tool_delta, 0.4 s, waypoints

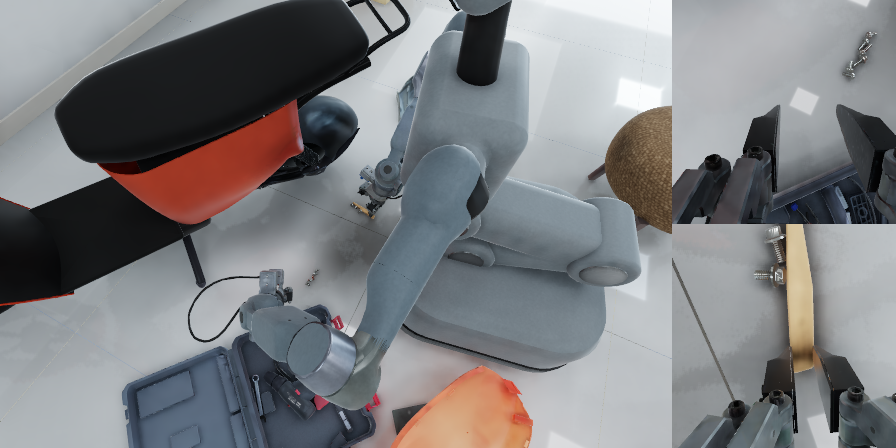R 148 1228 766, -9 99 8, 67 0 74, 14. L -163 1095 410, 1 85 53, 100 0 -1, 36. Camera 1244, 0 86 51, 100 -1 0

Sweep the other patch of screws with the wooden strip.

R504475501500500497486 L500500500
